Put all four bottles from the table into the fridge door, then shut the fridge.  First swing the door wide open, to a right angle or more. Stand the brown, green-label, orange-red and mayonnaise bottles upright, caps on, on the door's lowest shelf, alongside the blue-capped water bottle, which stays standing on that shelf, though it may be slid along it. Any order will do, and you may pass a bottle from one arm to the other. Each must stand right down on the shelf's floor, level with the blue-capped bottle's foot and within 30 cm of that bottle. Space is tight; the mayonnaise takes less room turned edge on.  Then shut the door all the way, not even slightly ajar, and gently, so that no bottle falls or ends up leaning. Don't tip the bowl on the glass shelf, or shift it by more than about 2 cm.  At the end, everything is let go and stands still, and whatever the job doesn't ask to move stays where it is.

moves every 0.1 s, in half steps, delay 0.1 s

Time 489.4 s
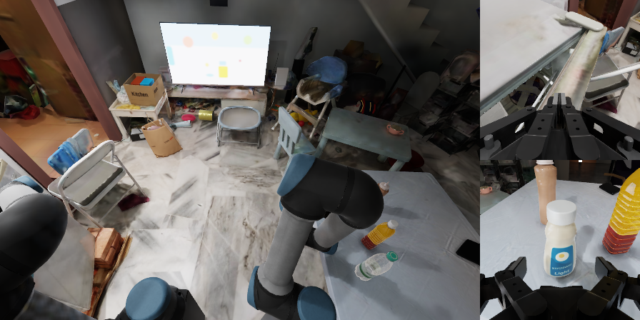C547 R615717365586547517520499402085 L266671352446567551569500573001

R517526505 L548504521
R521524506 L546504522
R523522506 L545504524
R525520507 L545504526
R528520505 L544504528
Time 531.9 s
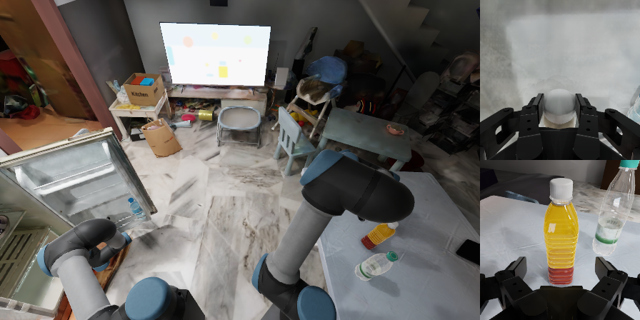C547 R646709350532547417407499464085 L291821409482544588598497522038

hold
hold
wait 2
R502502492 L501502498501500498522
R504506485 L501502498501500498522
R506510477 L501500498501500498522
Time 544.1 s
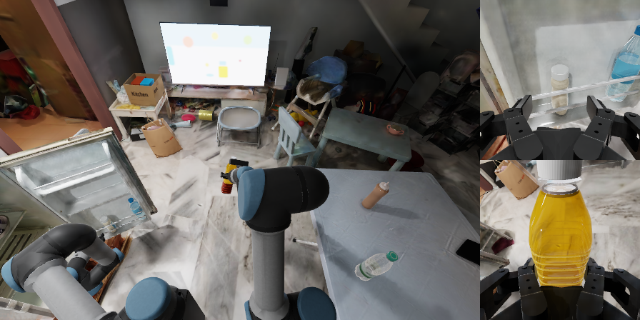C547 R488733423470576558595529511050 L297810377482544588598497521067

R288540408552412497490
R289538388556410498490
R301536374558412499490
R322532367556420498490
R346528369552428499490
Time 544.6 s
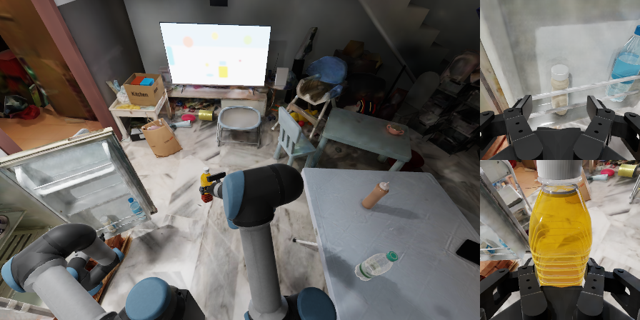C547 R458738410445561557580518557050 L297810377482544588598497521067

R374524379546440499490
R402520398537452501490
R431514422527466501490
R457512450516478500490
R476508471508488500490
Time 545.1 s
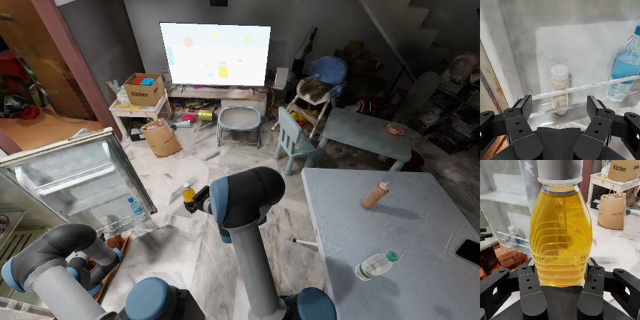C547 R439740394429548551559502581050 L297810377482544588598497521067

R488506484504494501490
R494506492
R497506497
R499506498
R500504500
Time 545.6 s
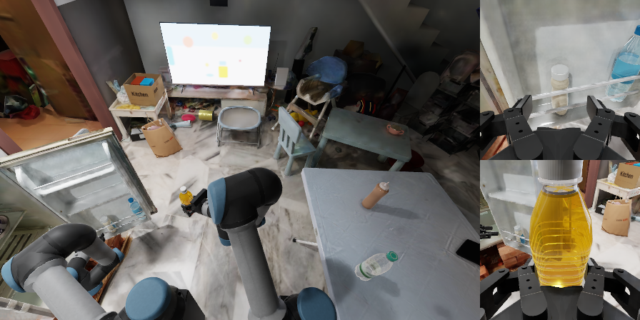C547 R437741391427547550556500583050 L297810377482544588598497521067

hold
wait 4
L508492508500502500500
L527466530500508500500
L559428561502516501500
L601380596502528501500
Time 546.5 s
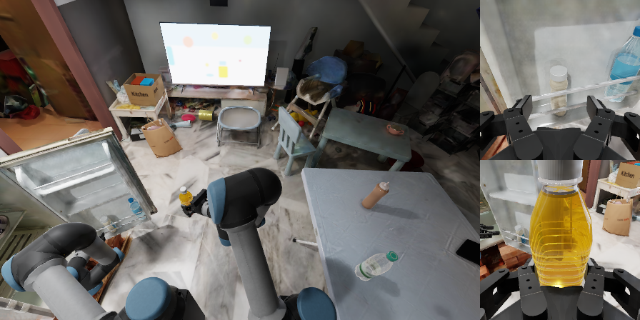C547 R437741391426547549556500583050 L298808378483544588598497520067

L651332626504538501500
L632356606504532501500
L673324615506540502500
L634368582504530501500
L684332589506540502500
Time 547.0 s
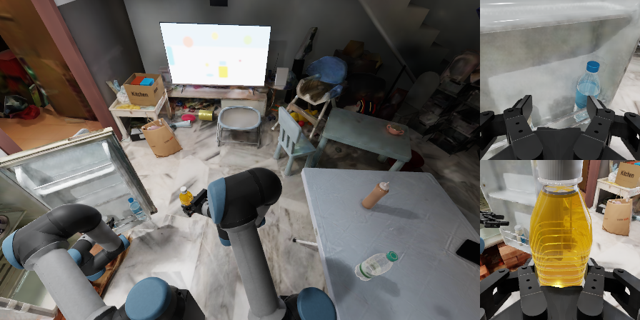C547 R437742391427547549556500583050 L317788394498543590600497504067

L644370564504532501500
L704328567506542502500
L662366546504532501500
L721328541506542502500
L673368524504532501500
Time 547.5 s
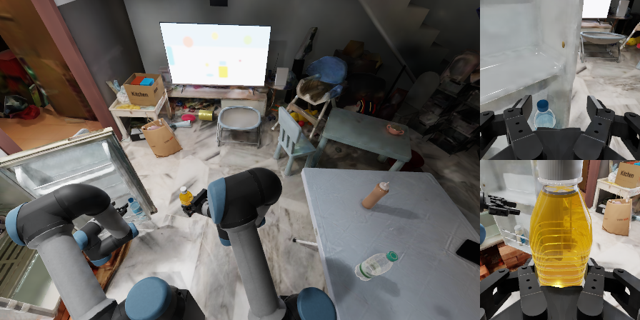C547 R437741391427547549556500583050 L342765405515541590599497485067

L731334510506544502500
L679372501504534501500
L731344479504544499500
L679380478504534499500
L722358450504542499500
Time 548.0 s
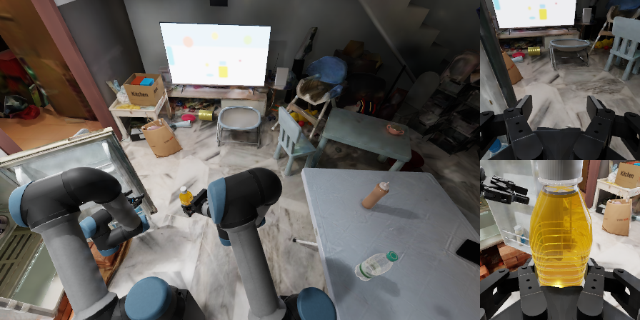C547 R437741391427547549556500583050 L372743407532539586594498466067

L668394457504532499500
L702376428504540499500
L720370402506544500500
L679394414504536499500
L682396394504538499500
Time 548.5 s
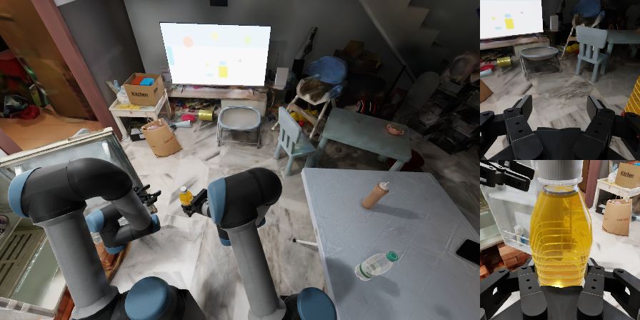C547 R437741391427547549556500583050 L402724399549537579585499448067

L665406388504536499500
L648418390504534499500
L617436406504528499500
L577458433502518499500
L545476460502510501500
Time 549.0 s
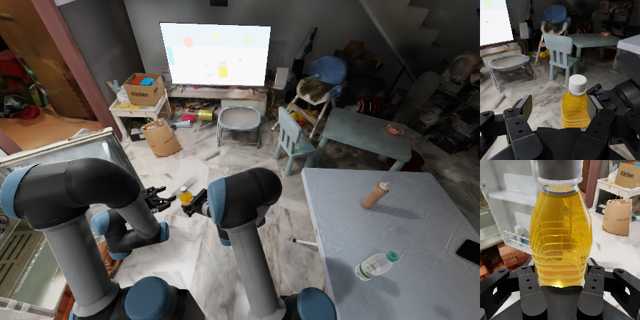C547 R437741391427547549556500583050 L426711384563535570575500433067

L522488479
L511496490
L505498495
hold
hold
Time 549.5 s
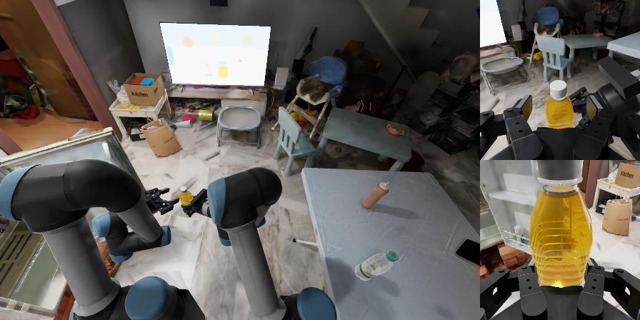C547 R437741391427547549556500583050 L430708380565534568572500431067

hold
hold
hold
L504504507500500500486
L509506515500500500486
L513508520500500500486
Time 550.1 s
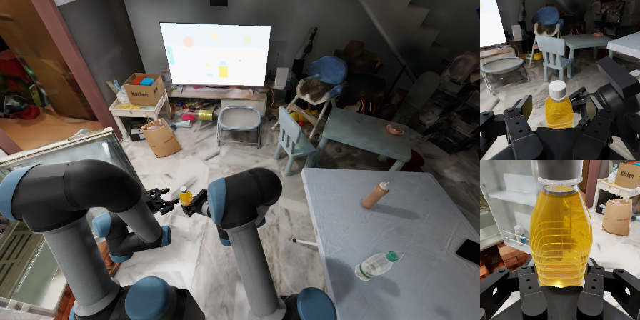C547 R437741391427547549556500583050 L431708380565534568572500431067

L518510525
L520512528500500500495
L522512528
L522514528
L524514529
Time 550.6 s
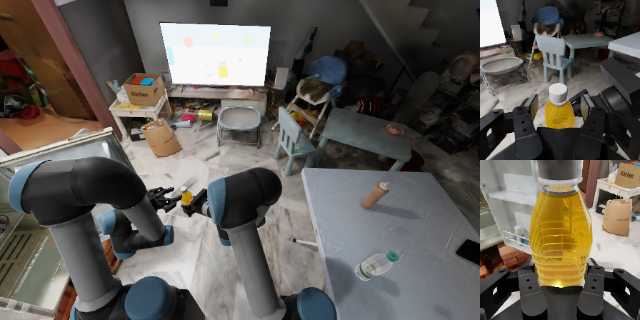C547 R437741391427547549556500583050 L433710383565534568572500431053

L524514529
L524514529
L524514529
L524514527
L517512521
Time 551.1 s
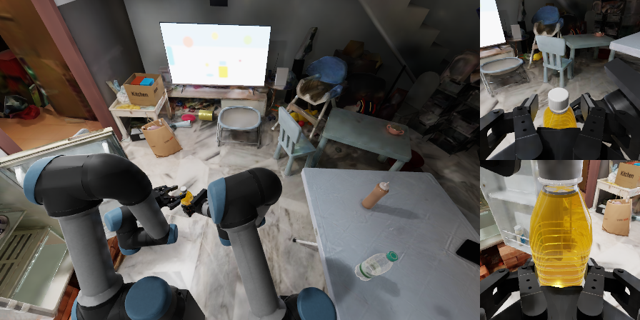C547 R437741391427547549556500583050 L437711387565534568572500431053

L517510521
L516510519
L514510518
L511508513500500500460
L508506510500500500460
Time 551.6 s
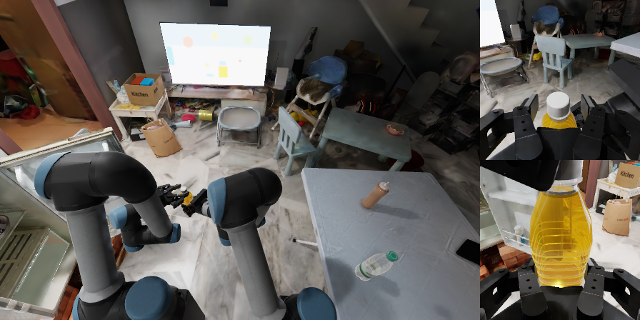C547 R437741391427547549556500583050 L439713390565534568572500431053

L504504507500500500460
L503504505
L501502504501500498460
L501502502498500499473
R498500499500500500535 L499502502498500499473
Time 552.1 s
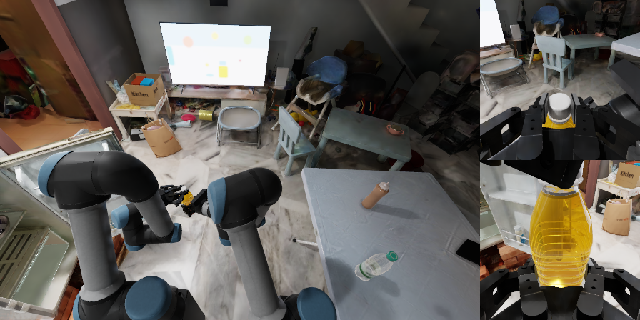C547 R437741391427547549556500583050 L440713391565534568572501431027

R499500498500498500535 L499502502498500499473
R499500498500498500535
R499500498500498500535
R503492495500498500533 L495494505
R510486492500500500517 L490486508
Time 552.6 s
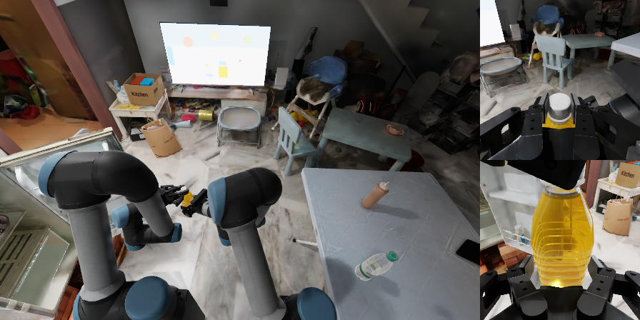C547 R437741391426547549555500583074 L440713391565534568572500431027

R517480490 L485478511
R521474489 L480472511
R523472490 L478470513
R523470490 L476468512
R518478492 L481474510
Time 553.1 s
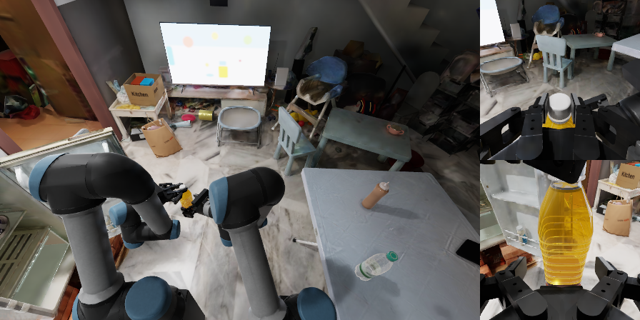C547 R439738389426547549555500583085 L438711393565535568572499431027

R514484495 L486480507
R509492498 L491488504
R506496502 L495492503
R505498503 L496494501
R503500503 L498494499
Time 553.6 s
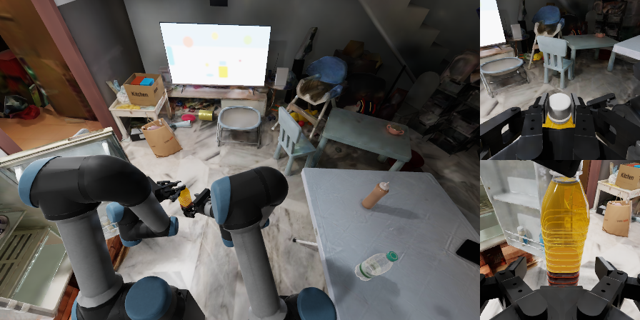C547 R441736388426547549555500583085 L437709394565535568572499431027

R503500503 L498496499
hold
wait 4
L485508511500496500490
L444528539500484500490
L381560575498464501490
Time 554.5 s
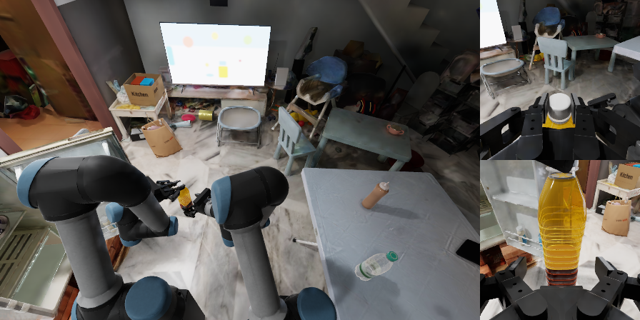C547 R441736388426547549556500583085 L436708394564534568573500431027

L301602607496442501490
L321592594496448501490
L258626598496432501490
L311600569496448501490
L247636560496430499490
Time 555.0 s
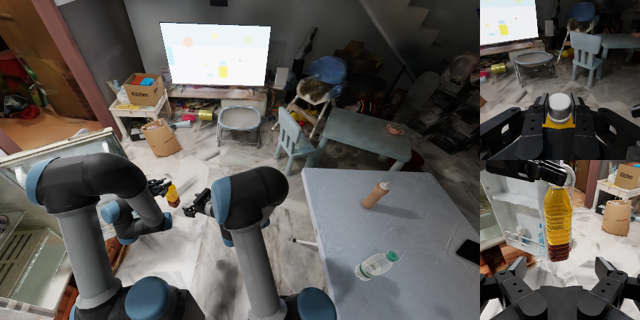C547 R441736388426547549556500583085 L412720407546535581587500451027

L302608540496446499490
L238646523496430499490
L297616509498446499490
L242652485499430498490
L303620480499446498490
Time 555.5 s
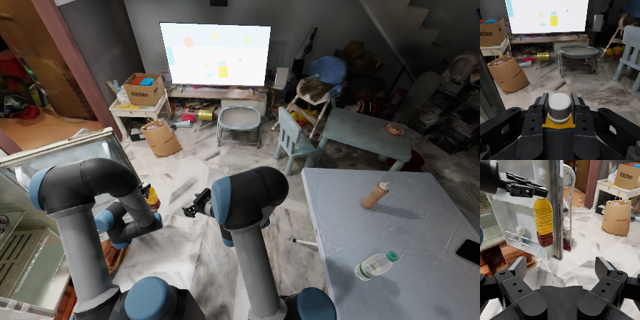C547 R441736388426547549556500583085 L378738414518537591598499481027

L262648453501436498490
L321614456501452498490
L302632434501444498490
L310630420501446498490
L338616423501452498490
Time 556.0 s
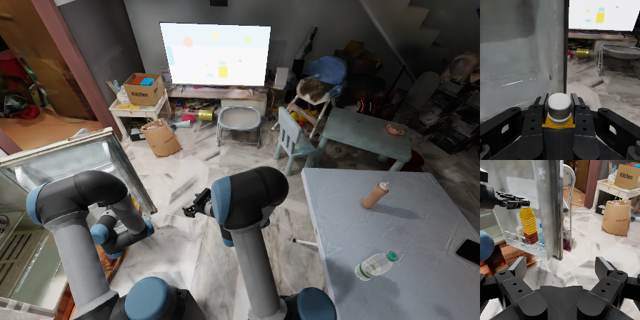C547 R441736388426547549556500583085 L346756408491536593599499510027

L384586439501464498490
L428556459501478498490
L463532476501488498490
L483518487501494498490
L493512494
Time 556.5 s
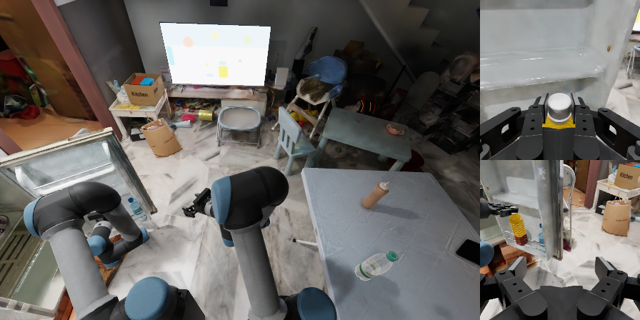C547 R441736388426547549556500583085 L330768400475536590596498527027

L497508497
L499506498
L500504500
hold
hold
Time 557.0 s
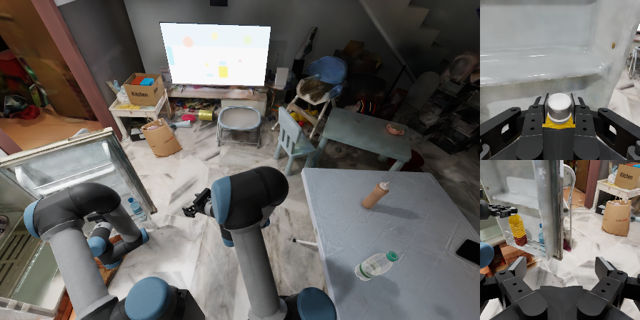C547 R441736388426547549556500583085 L329769400475536590596497528027

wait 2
L498500506503500503490
L497500510507500506490
L495500513513500507490
L494502517514500510490
L491502518516500510490
L491502520518500511490
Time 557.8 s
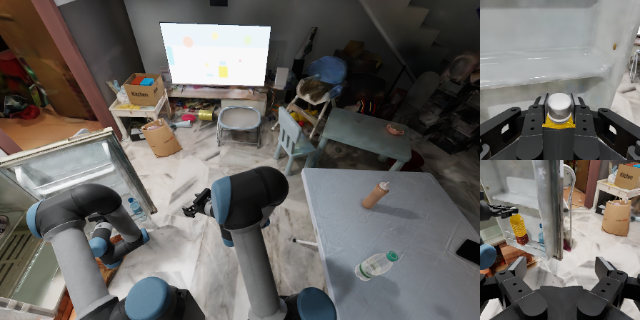C547 R441736388426547549556500583085 L328769401473531591596499528027

L491502520518500511490
L493502521518500511490
L493502519518500511490
L493502519518500511490
L494502517518500511490
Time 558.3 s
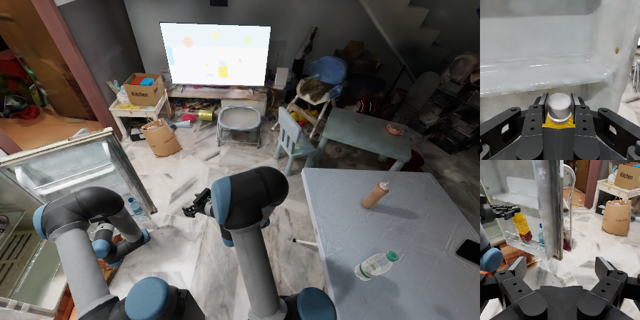C547 R441736388426547549556500583085 L326770404472522593596501529027

L494504515518500511490
L497504512518500511490
L497506510518500509490
L498508508518500509490
L500508506518500509490
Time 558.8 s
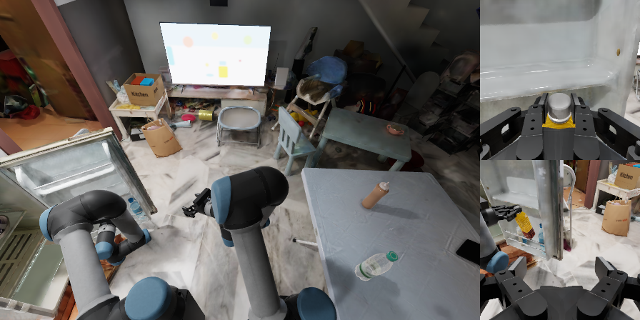C547 R441736388426547549556500583085 L325770406471511595596504529027

L498510506516500508490
L498512508516500508490
L497516510511500507490
L497518512507500504490
L496522514
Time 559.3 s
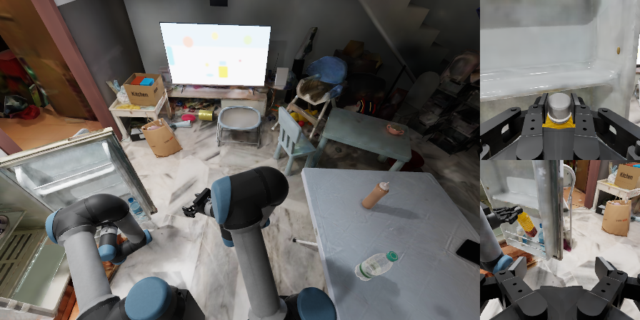C547 R441736388426547549556500583085 L325772407470502595595506530027

L496524515
L493524519498500499490
L493526521495500497490
L490526524491500496490
L489526526489500495490
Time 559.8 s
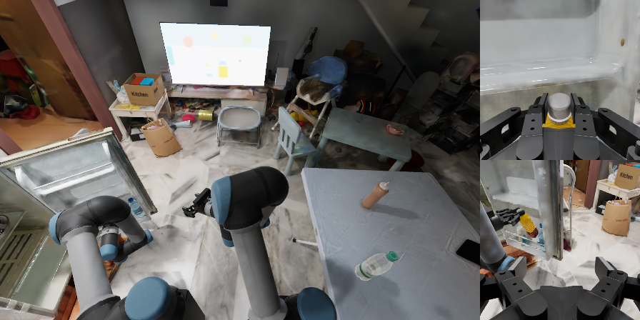C547 R441736388426547549556500583085 L324775409470502595595506530027

L489526528487500493490
L487524528486502492490
L486520529484502492490
L486516531482502491490
L485514533482502491490
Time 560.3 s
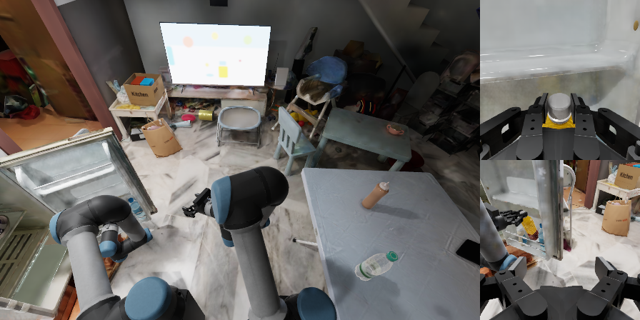C547 R441736388426547549556500583085 L322780413471510595596504529027

L485514533482500491490
L485516533482500491490
L486518531484500492490
L486520529484500492490
L487520528486502492490
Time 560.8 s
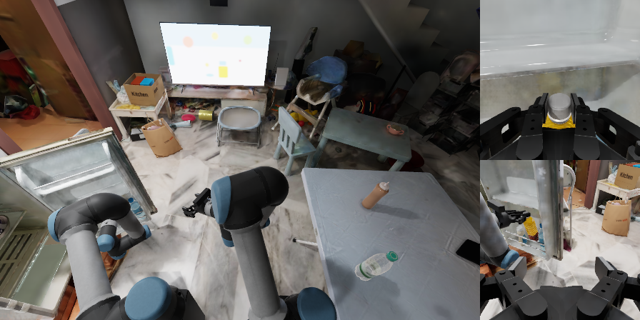C547 R441736388426547549556500583085 L320783417471521594596502529027

L489522528486502492490
L489522528486502492490
L489522528487502493490
L489522528487500493490
L489522526489500495490
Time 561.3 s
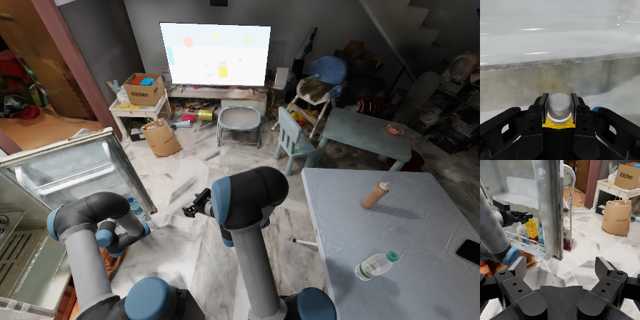C547 R441736388426547549556500583085 L318788421473529592596500528027

L490524524489500495490
L493526519493500496490
L496528514
L500532508
L501534504
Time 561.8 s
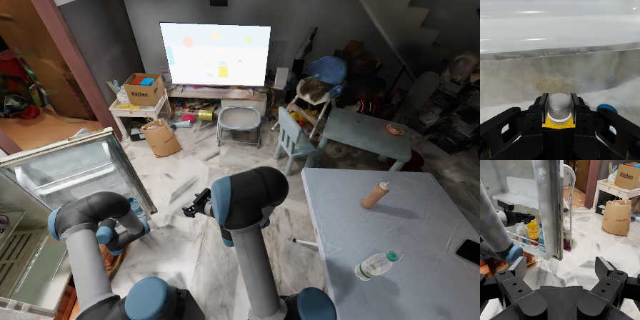C547 R441736388426547549556500583085 L316792423474535590596498529027

L501528502
L501528502
L501526502
L501526502
L503524503
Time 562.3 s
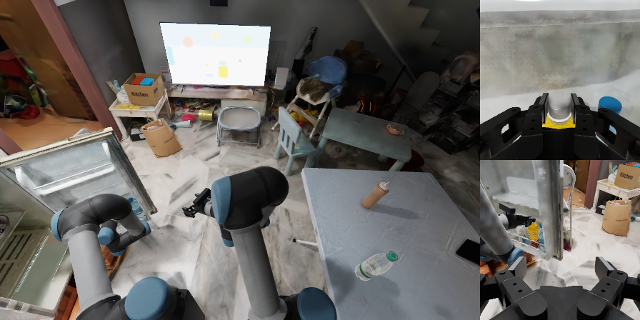C547 R441736388426547549556500583085 L316796424474535590596498529027

L504524501
L504522501
L504520501
L502518501
L501516502
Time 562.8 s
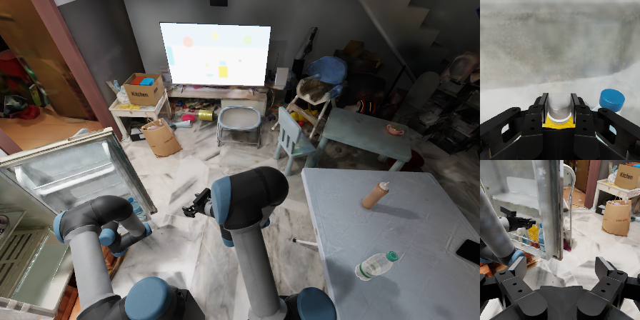C547 R441736388426547549556500583085 L317800424474535590596498529027

L501516502
L501514502
L502512501
L502512501
L502510501
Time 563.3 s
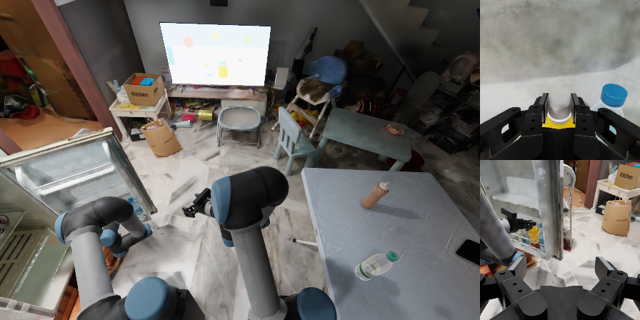C547 R441736388426547549556500583085 L316802424474535590596498529027

L502508501
L502508501
L502508501
L502508501
L501508502
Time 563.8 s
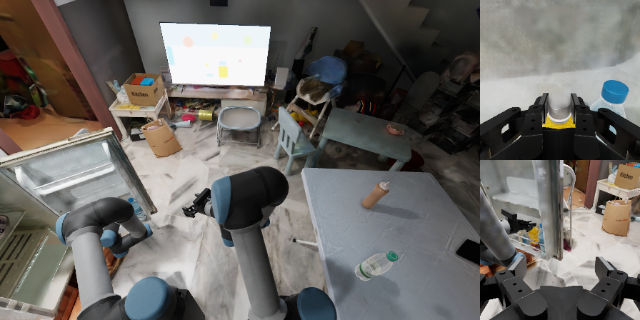C547 R441736388426547549556500583085 L317803424474535590596498529027

L501508502
L501508502
L502508501
L504508501
L504508501
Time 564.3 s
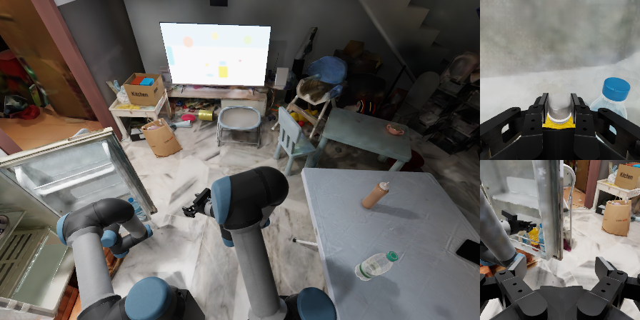C547 R441736388426547549556500583085 L317804424474535590596498529027

L504506501
L501504502
hold
hold
hold
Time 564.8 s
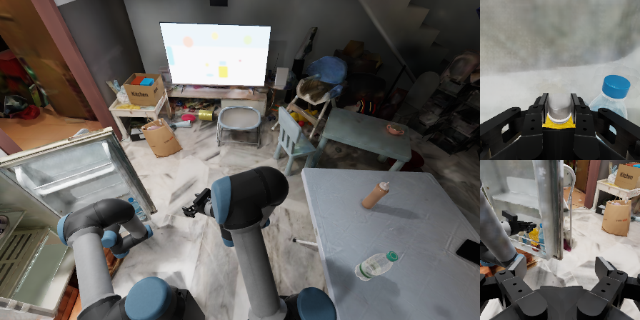C547 R441736388426547549556500583085 L317805424474535590596498529027

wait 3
R505498503498502499500
R519496513490512499500
R542490528482524499500
R573484544469540498500
R607476557457558497500
R644472560449576499500
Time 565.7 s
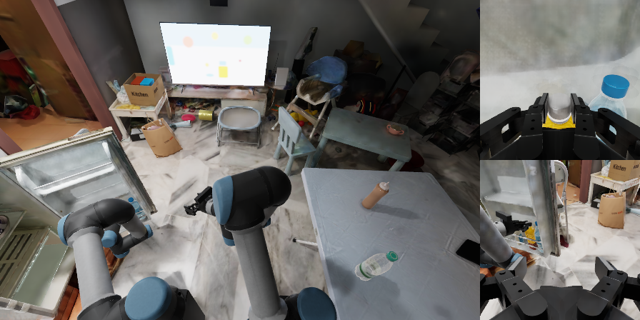C547 R445736391431551551562506578085 L317805424474535590596498528027

R676470556440590499500
R706468543438604499500
R731466525436614498500
R750466501438624499500
R761466473443628498500
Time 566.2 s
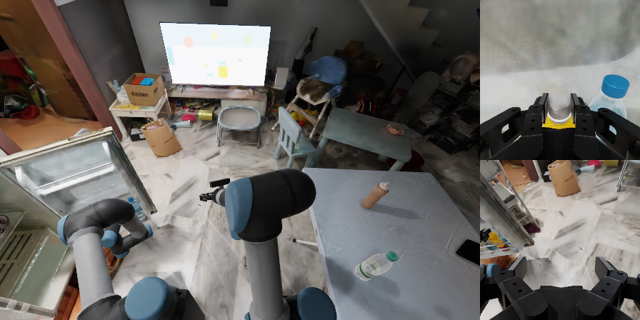C547 R471732399458569559590523537085 L317805424474535590596498528027

R704472468459600498500
R704472447464600495500
R702472430469600492500
R711470412471604491500
R710468398474604487500
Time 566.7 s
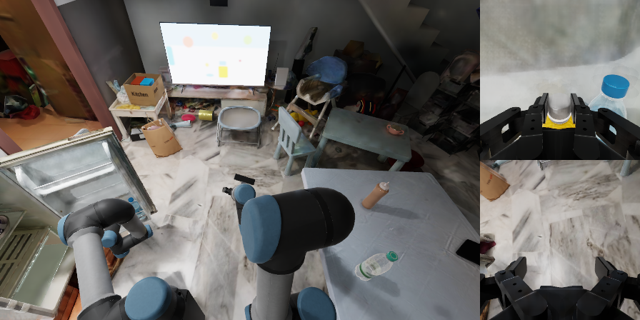C547 R504728393493583555595523477085 L317805424474535590596498528027

R695468392479598486500
R670470393485586486500
R638474408489570487500
R601480429494552490500
R566488453496534493500
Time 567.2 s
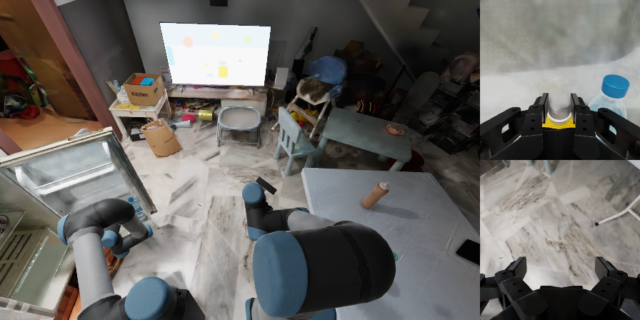C547 R531723379522588542574513434085 L317805424474535590596498528027

R539492471499520496500
R522496485499510498500
R512498493
R507498496
R505498497
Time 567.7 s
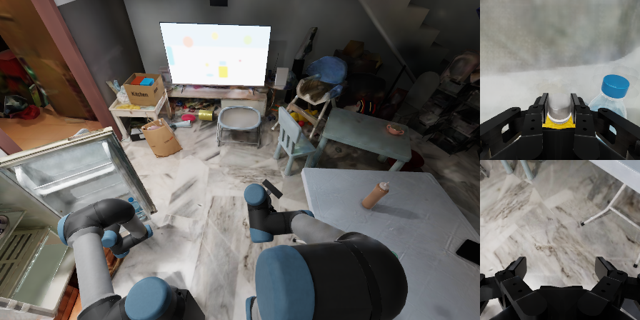C547 R537722374529588538567510426085 L317805424474535590596498528027

R504498499
hold
hold
hold
R515500498501506498500
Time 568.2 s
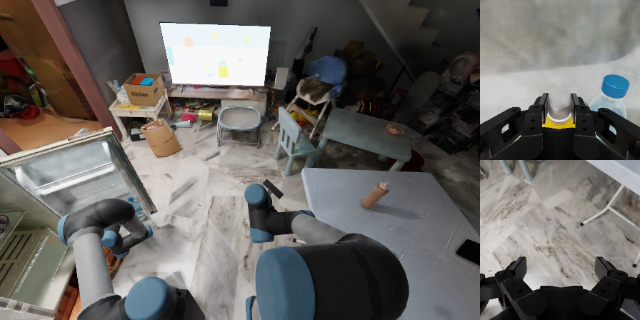C547 R538722374529588538566510426085 L317805424474535590596498528027

R557502488497524495500
R622502470495550488500
R691500442491582479500
R752494406490608468500
R710492416491592473500
R735482383491606465500
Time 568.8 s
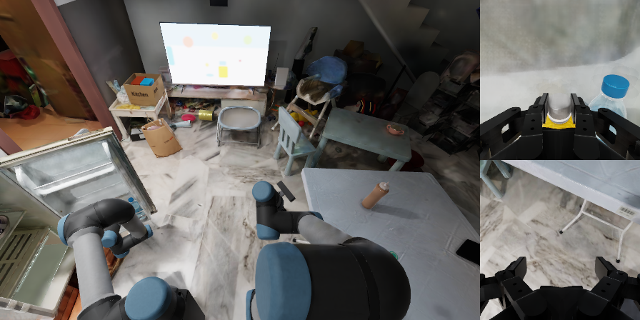C547 R558722368545586524542503409085 L317805424474535590596498528027

R744468348490614458500
R694470373491592465500
R701458339490602458500
R692446318488602451500
R648454352490582460500
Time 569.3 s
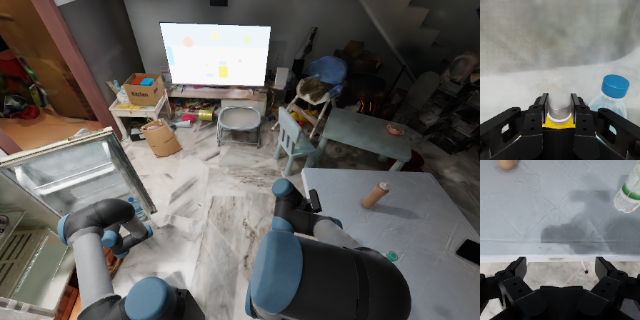C547 R591718349565576489489495401085 L317805424474535590596498528027

R639444338489582456500
R622442341489576456500
R605442350488568458500
R579450378489554464500
R551466416492536475500
